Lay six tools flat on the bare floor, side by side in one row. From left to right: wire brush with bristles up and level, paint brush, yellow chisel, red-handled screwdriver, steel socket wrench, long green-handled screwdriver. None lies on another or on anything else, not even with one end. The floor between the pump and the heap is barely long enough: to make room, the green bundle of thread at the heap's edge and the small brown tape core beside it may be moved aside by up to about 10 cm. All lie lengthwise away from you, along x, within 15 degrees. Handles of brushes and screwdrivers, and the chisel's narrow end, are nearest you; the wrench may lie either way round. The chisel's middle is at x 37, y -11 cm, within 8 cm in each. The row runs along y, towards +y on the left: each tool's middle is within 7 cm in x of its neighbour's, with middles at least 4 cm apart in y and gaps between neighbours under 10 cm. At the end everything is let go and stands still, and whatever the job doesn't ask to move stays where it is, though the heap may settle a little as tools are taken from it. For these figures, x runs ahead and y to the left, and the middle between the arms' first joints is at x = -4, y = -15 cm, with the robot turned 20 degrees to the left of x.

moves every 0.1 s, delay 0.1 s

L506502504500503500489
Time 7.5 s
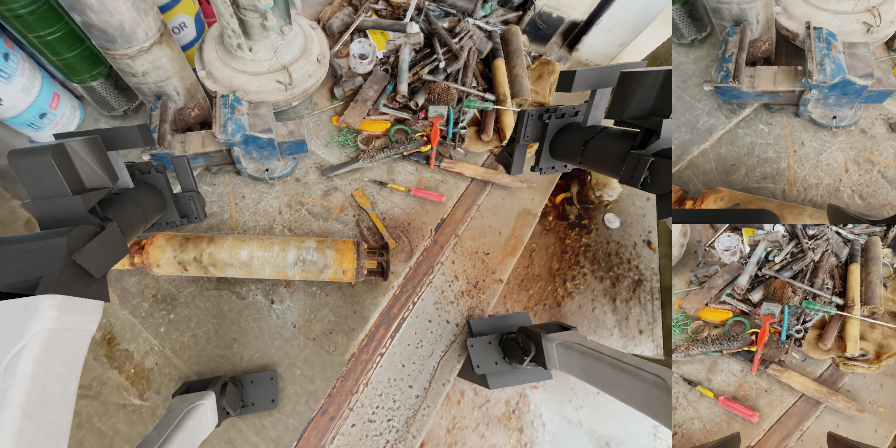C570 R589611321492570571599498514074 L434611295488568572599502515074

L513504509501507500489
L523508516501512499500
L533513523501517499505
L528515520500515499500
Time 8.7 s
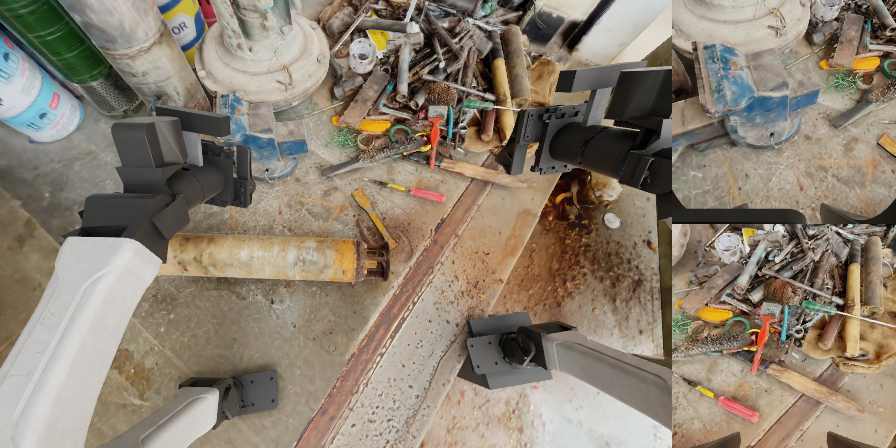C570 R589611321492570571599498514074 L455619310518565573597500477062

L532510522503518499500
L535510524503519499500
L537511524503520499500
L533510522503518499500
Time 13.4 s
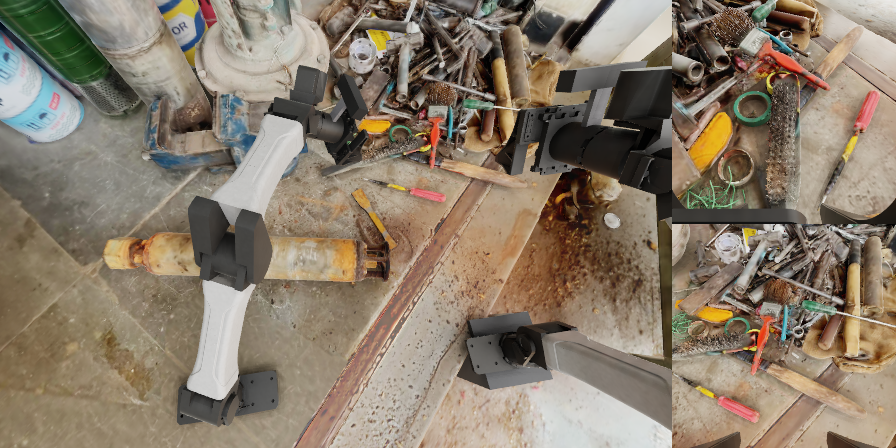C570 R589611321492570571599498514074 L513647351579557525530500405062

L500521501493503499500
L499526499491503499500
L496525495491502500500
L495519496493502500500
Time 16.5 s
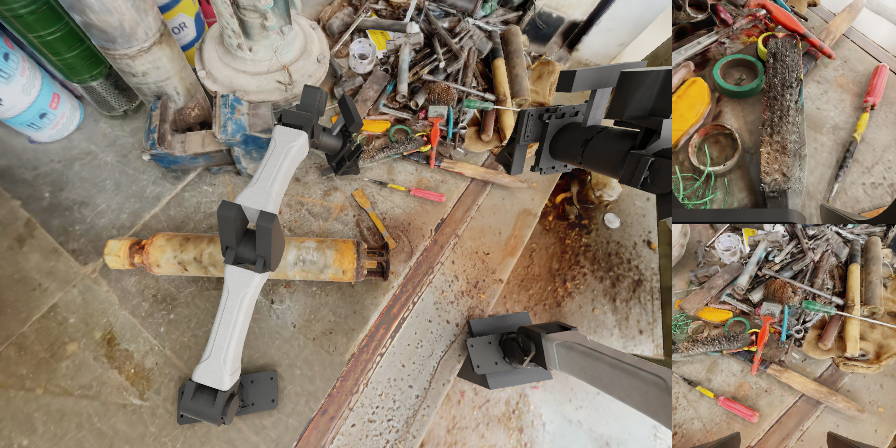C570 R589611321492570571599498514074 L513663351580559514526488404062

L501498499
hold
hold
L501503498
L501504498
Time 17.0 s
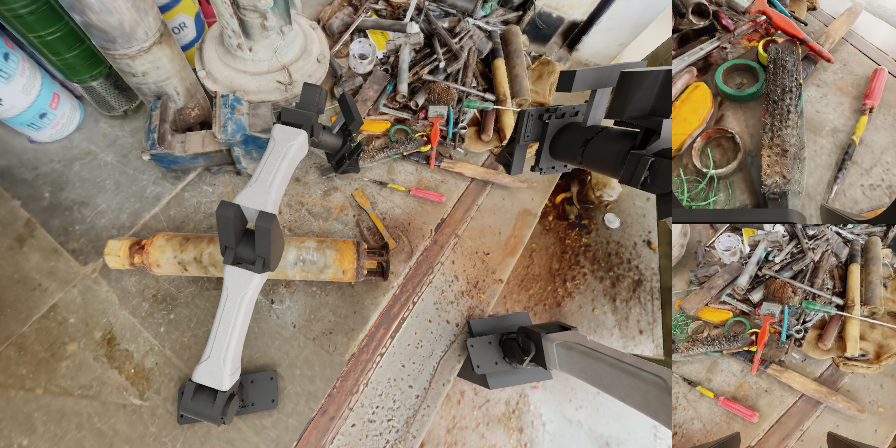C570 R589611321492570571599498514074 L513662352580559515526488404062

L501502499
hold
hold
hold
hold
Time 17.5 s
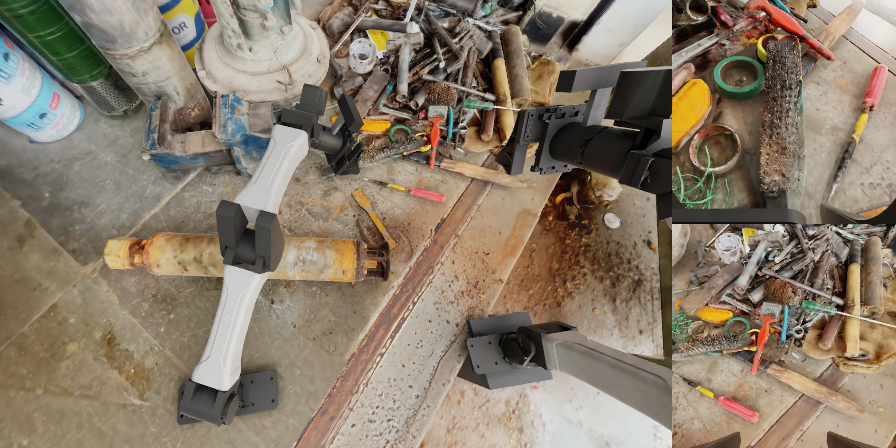C570 R589611321492570571599498514074 L513662351580559514526488404062

L501502499
L501504498
L500506497
L500506497
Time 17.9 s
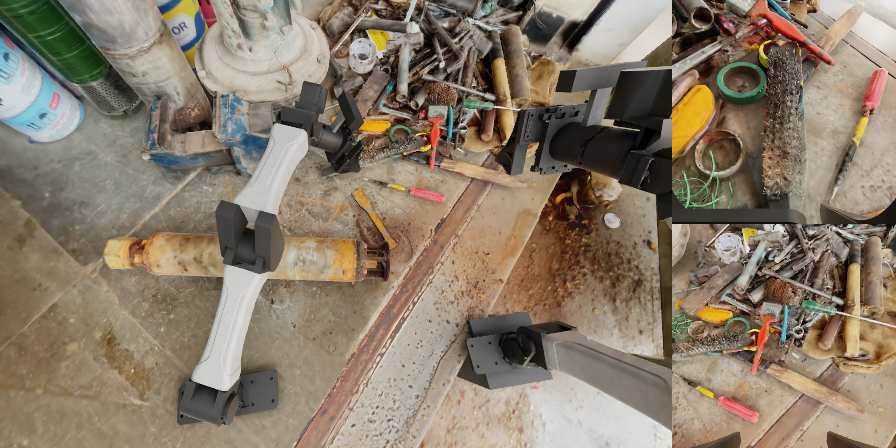C570 R589611321492570571599498514074 L513661352580558515526489404062

L500506497
L500506497
L502508497
L505510497
L505508498
L504505500
L504505501499500500460
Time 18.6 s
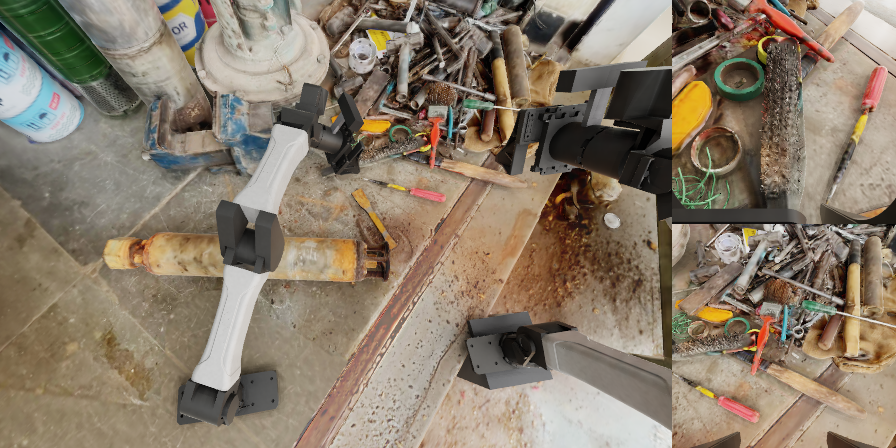C570 R589611321492570571599498514074 L513662351580559514526488404062

L503505501499500500460
L503505501499499500460
L502508497498499500473
L501508497498500500476
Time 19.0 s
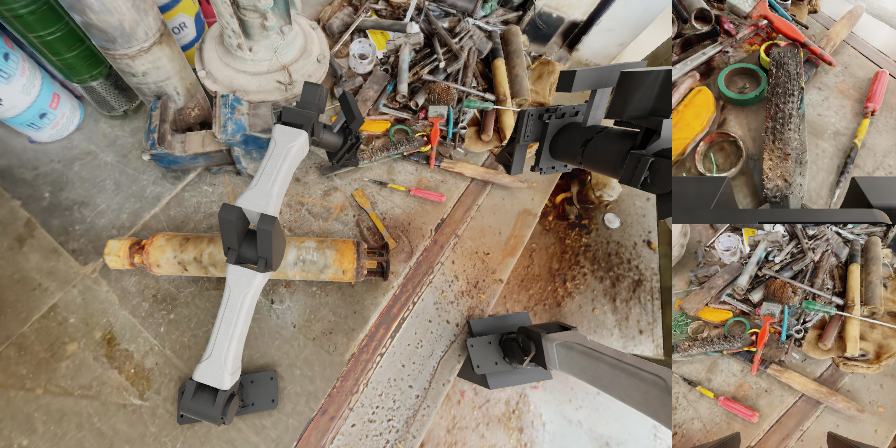C570 R589611321492570571599498514074 L514661353580558515526489404025

L501508497498500501476
L501508497498500501476
L499496497499499501490
L498486497500499500490
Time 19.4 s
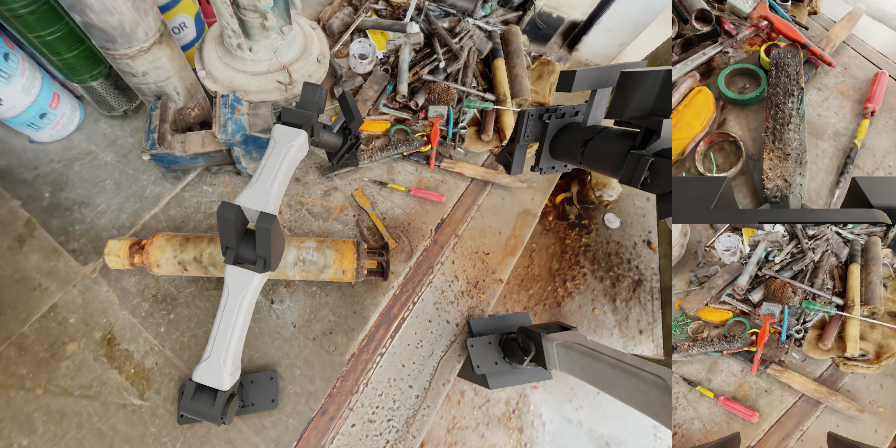C570 R589611321492570571599498514074 L514661352580557515526489404025

L496471496502499500490
L494456495503498500490
L490445491503494501490
L487434491505490501490
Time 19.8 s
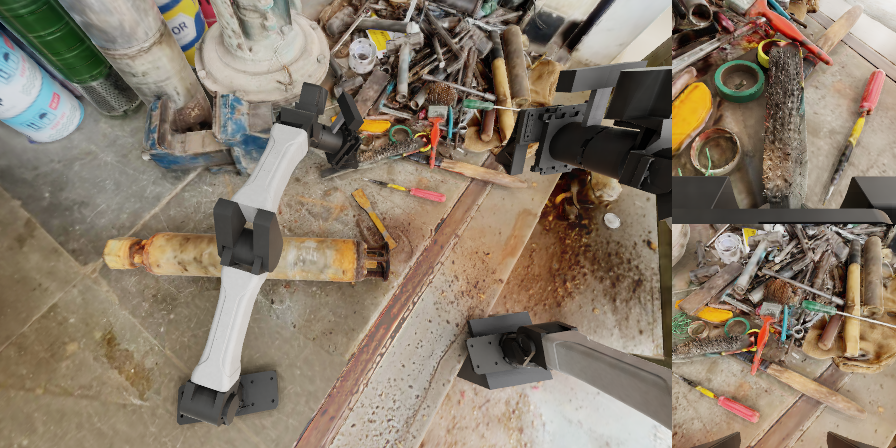C570 R589611321492570571599498514074 L513661350580559514527486405025

L485429491506484503490
L485427497509479503490
L485433499510476504490
L484441498509474505490
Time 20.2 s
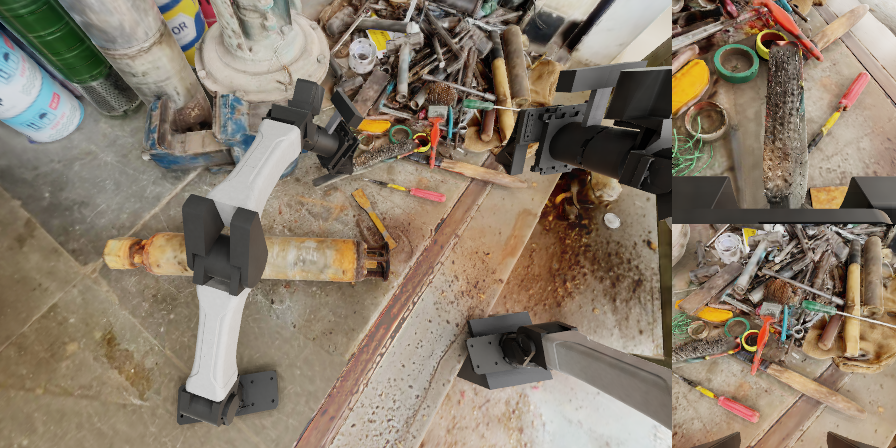C570 R589611321492570571599498514074 L508650340571567521544481412025

L481450496508473505490
L479456494507472505490
L477459492506472505490
L477458492506471506490
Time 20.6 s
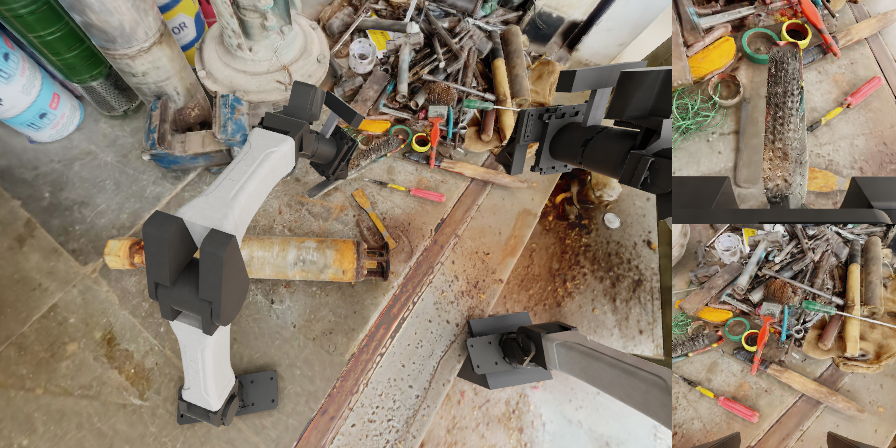C570 R589611321492570571599498514074 L503645331556576533566483427025

L477457492506471505490
L477457490506471505490
L476461487505472505490
L475465484504471506490
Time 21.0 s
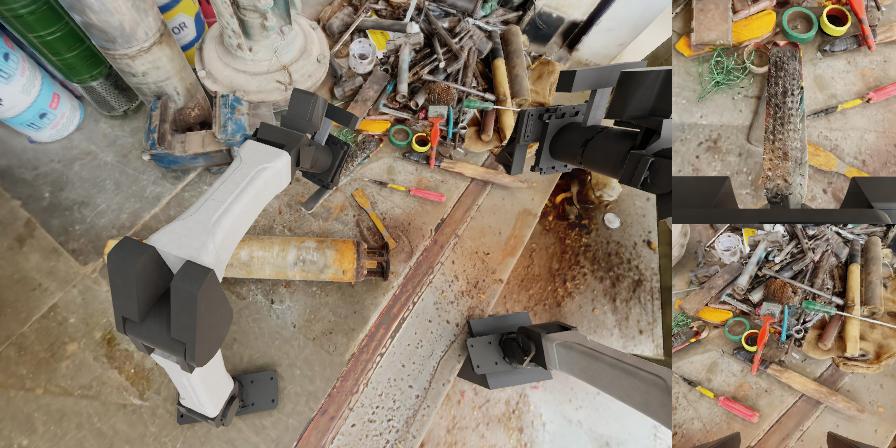C570 R589611321492570571599498514074 L498641324539581544584489446025

L473472481502471507490
L473478478501471507490
L474487482501473507490
L475494486500475507490
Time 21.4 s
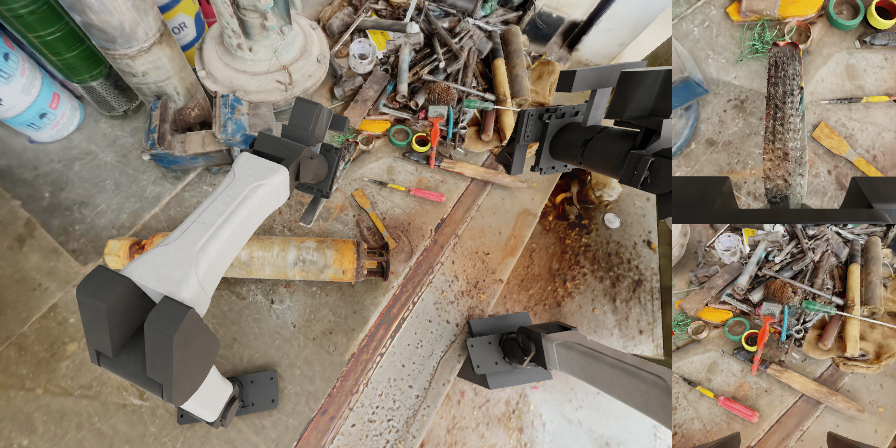C570 R589611321492570571599498514074 L493639316522586546594494466025

L480502499500482505490
L485508509500487504490
L491511517501492503490
L495514521500495502490
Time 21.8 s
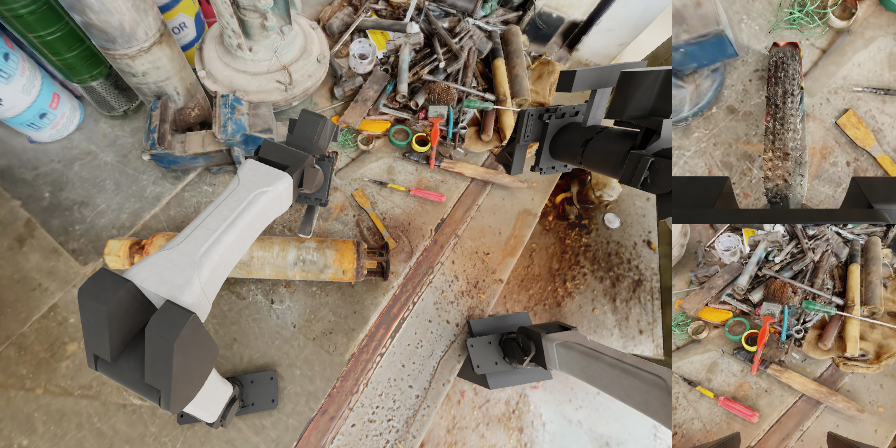C570 R589611321492570571599498514074 L489644313509590543598499482025

L498503528504496500490
L499492535508496499490
L499487538509496498490
L499486540510497498490
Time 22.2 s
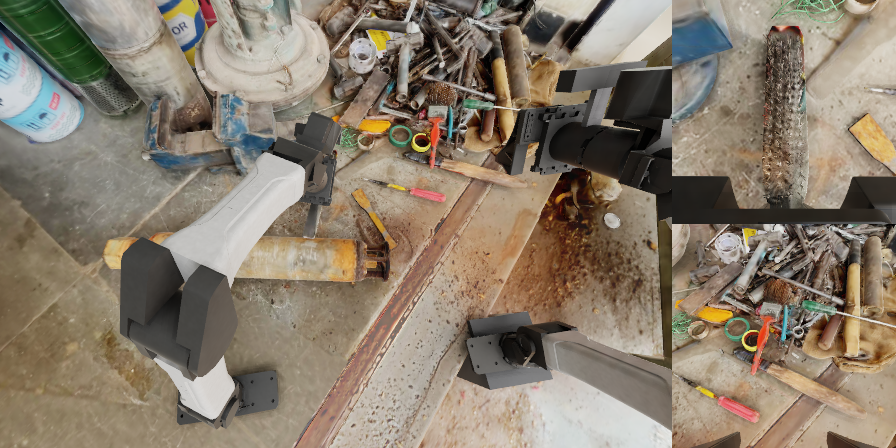C570 R589611321492570571599498514074 L490651317506592540599501484025

L499485540510497497490
L499485539510497497490
L499486534513497497490
L499488529516498497490
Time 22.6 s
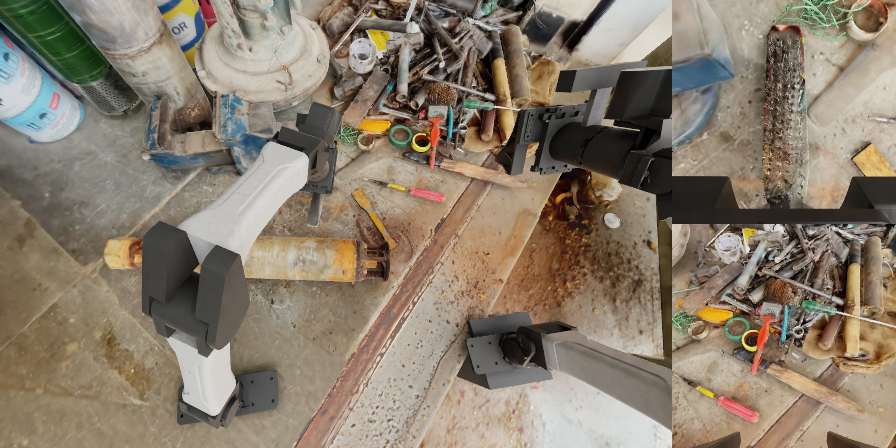C570 R589611321492570571599498514074 L491652324506591542599500486025

L499490526519498496490
L499490527523498495490
L500484528525498495490
L499477528526498495490
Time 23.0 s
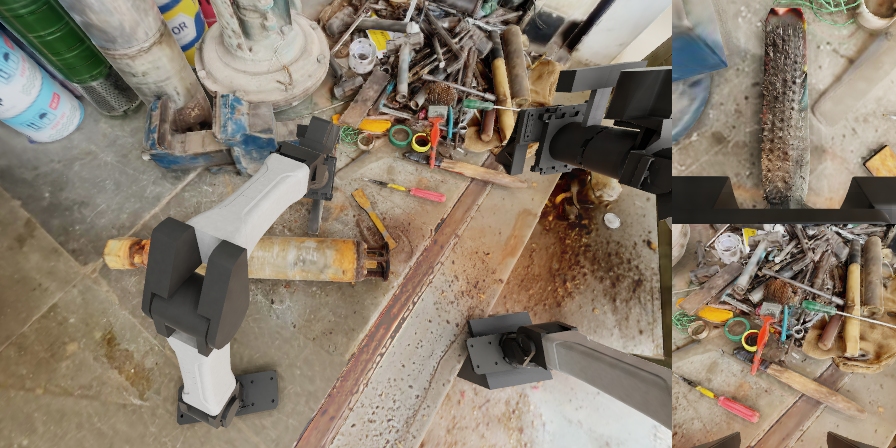C570 R589611321492570571599498514074 L491660323506589544599500486025

L499474528526498495490
L499473526526498495490
L500473525525498495490
L500474524525498495490
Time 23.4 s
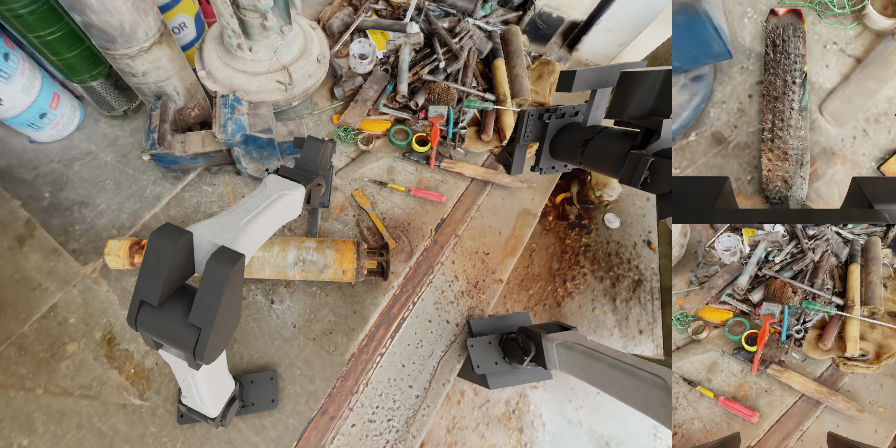C570 R589611321492570571599498514074 L489664323507584554599500487025

L499478523523498496490
L498481522521499497490
L498482521518499497490
L498484520515499498490
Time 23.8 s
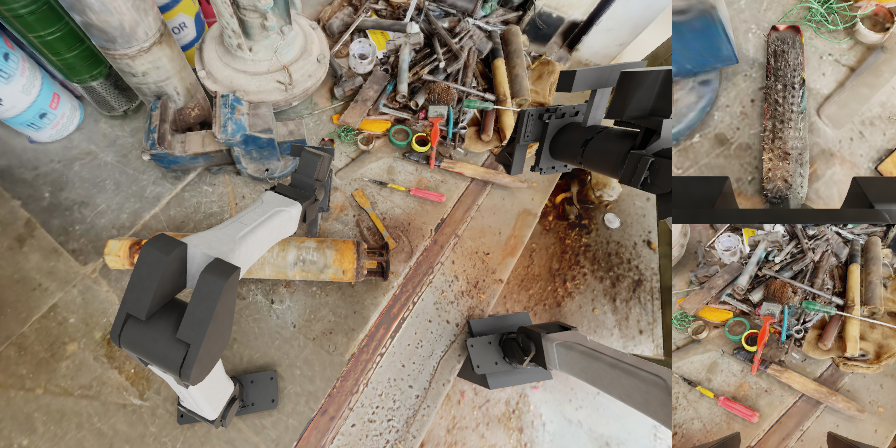C570 R589611321492570571599498514074 L489664323509577563599500487025

L499487518513499498490
L499489517513499498490
L498491516512499498490
L497494514511499498490
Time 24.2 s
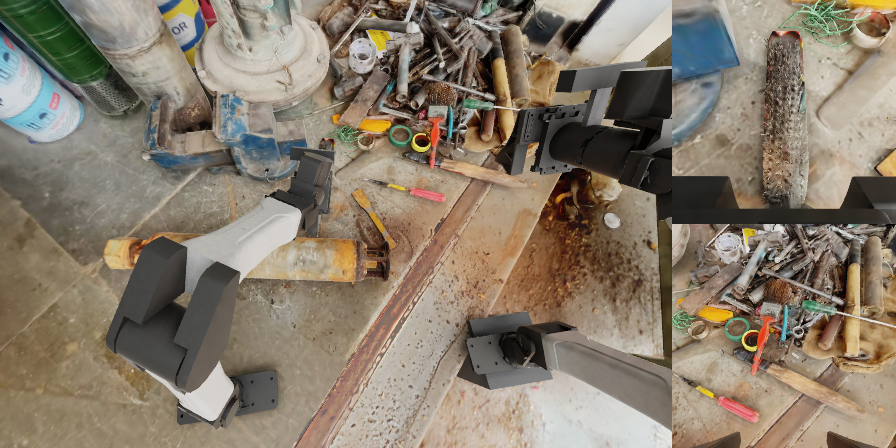C570 R589611321492570571599498514074 L489664322509575566599500487025

L497495514510499498490
L497495514509499498490
L497495514508499499490
L497495514508499499490
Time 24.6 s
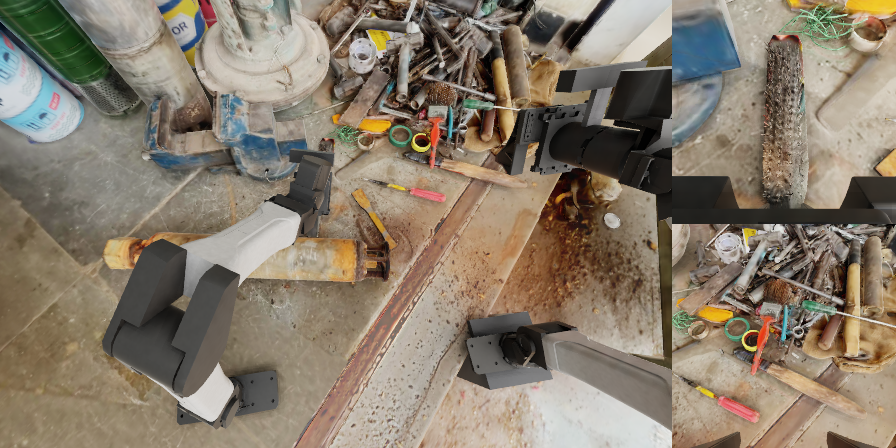C570 R589611321492570571599498514074 L489664322509573568599500487025

L497495514508499499490
L497495514508499499490
L497495514508499499490
L497495514507499499490
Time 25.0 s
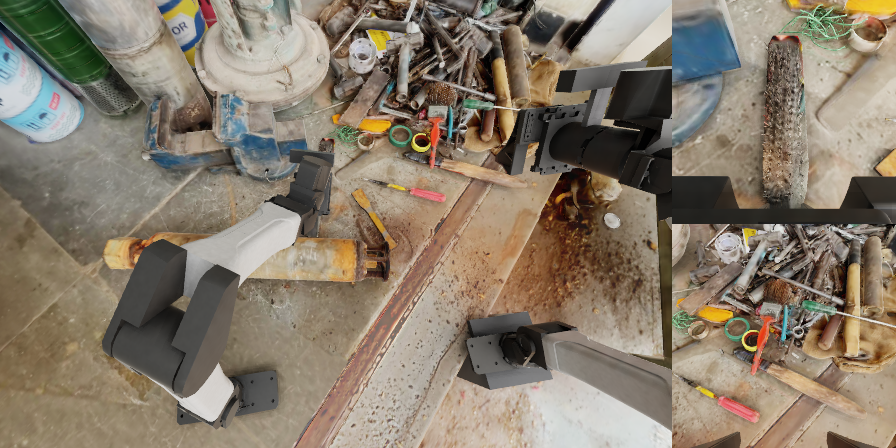C570 R589611321492570571599498514074 L489664322509572568599500487025

L497495513507499499490
L497495514507499499490
L497495514507499499490
L497495513507499499490
L497495513507499499490
L497495513507499499490
L497495512506499499490
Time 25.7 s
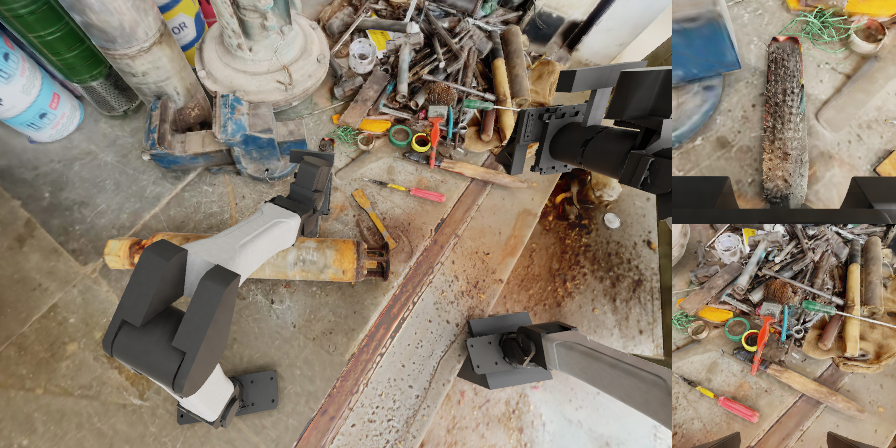C570 R589611321492570571599498514074 L489664323509572569599500487025

L497495512506499499490
L497495511506499499490
L496495511506499499490
L496495510505499499490
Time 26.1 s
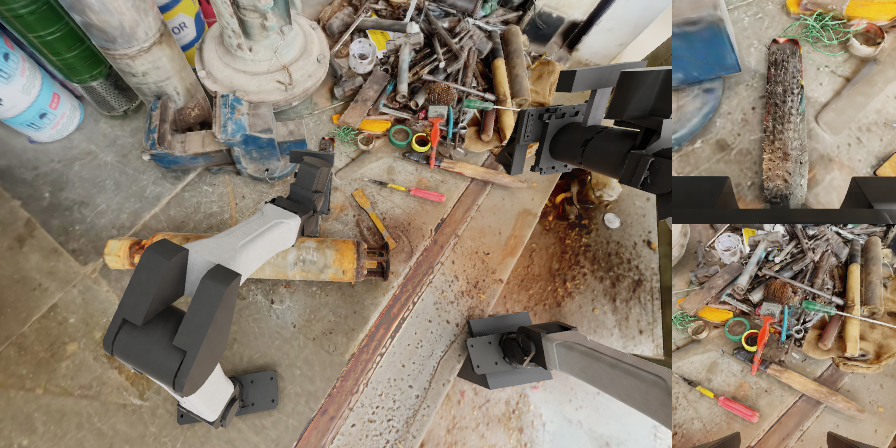C570 R589611321492570571599498514074 L490664324509570571599500487025

L497495508503499500490
L497496506
L497496505
L497496504
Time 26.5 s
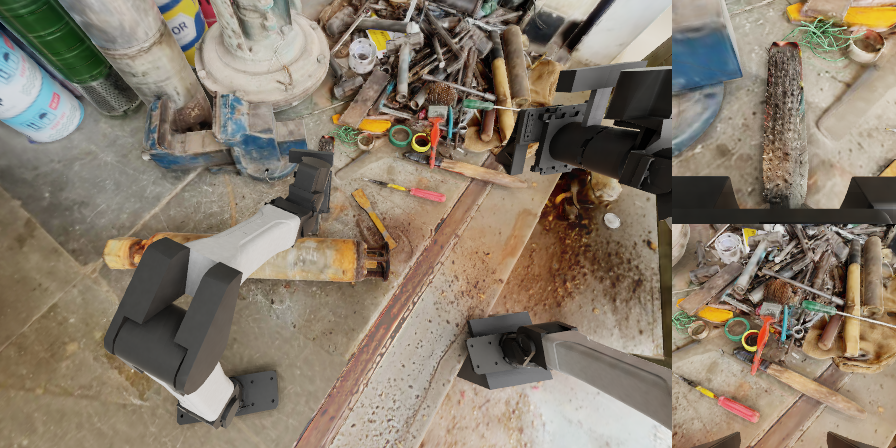C570 R589611321492570571599498514074 L489664325510569572599500487025

L497496504
L497496503
L498496502
L499496502
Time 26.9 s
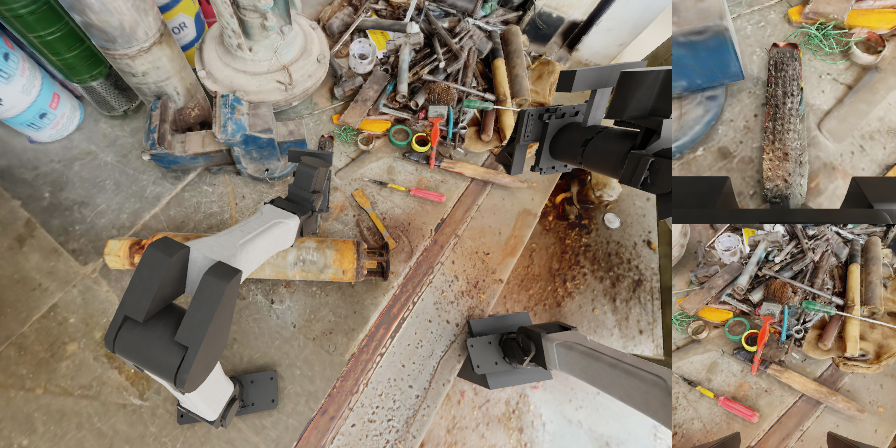C570 R589611321492570571599498514074 L489664325509568572599500487025

L499496501
L499496501
L499496501
L501496501
L503496500
L504497499
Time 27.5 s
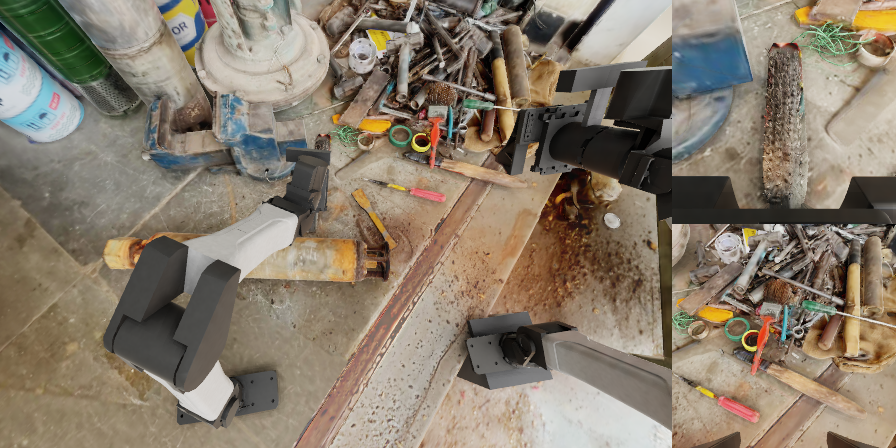C570 R589611321492570571599498514074 L487664326507568573599501489025

L504497499
L504498499
L504498499
L503498500
L502498500
L502498500
L502498500
L502498500
L502498500501501499520
L502498500501501499520
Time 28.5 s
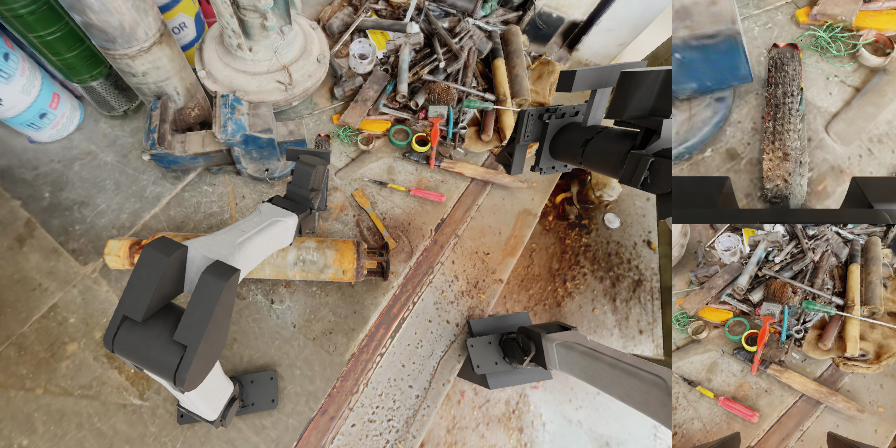C570 R589611321492570571599498514074 L487664326507568573599501489025

L502498500501501499520
L501498500
hold
hold
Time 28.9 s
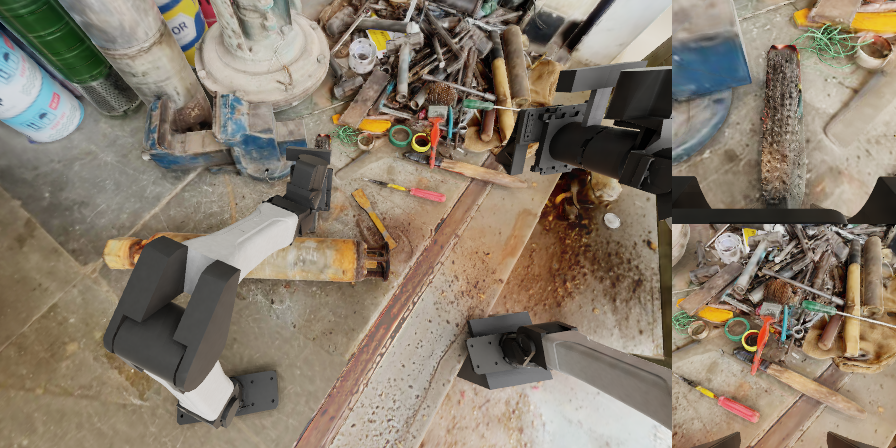C570 R589611321492570571599498514074 L488664326508568573599500489044

hold
hold
R497504501499497499473 L499490497502500499500
R495507502498494497473 L499480496504500498500
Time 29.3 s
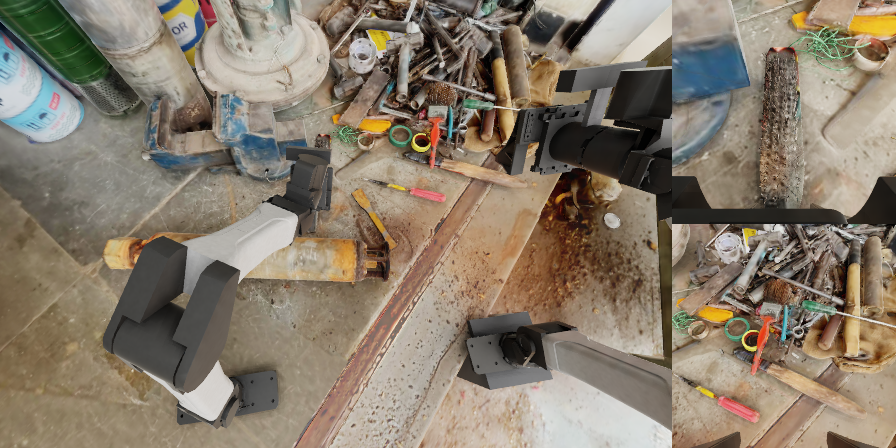C570 R589611321492570571599498514068 L488663326509567573599500488044

R490514503497488495486 L496468493506500497500
R486521505495483493507 L494461493508499497500
R486520504495484494500 L494473494505499498500
R485521504495484494500 L483481493504496499500
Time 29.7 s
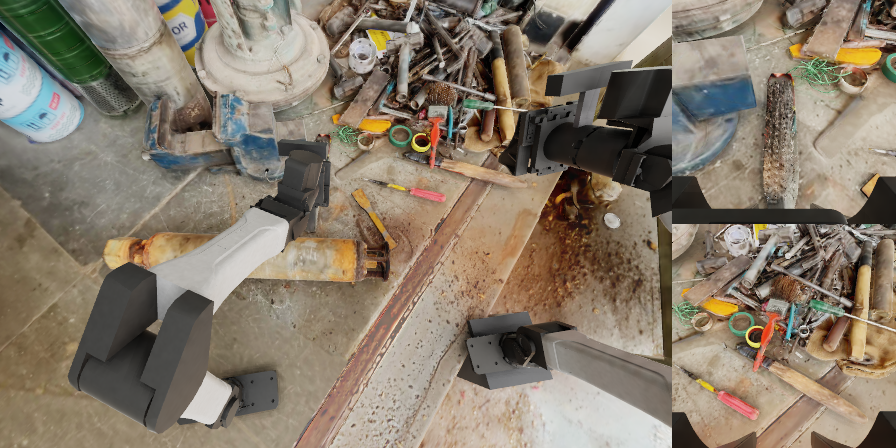C570 R587614322488572568597494524045 L488649325512559580599496488044

R486521504495483493500 L471489490502494499500
R485521504495482493500 L463493487501492500500
R485523505495482493500 L457489490502490500500
R485521504495482493500 L457485492503490499500
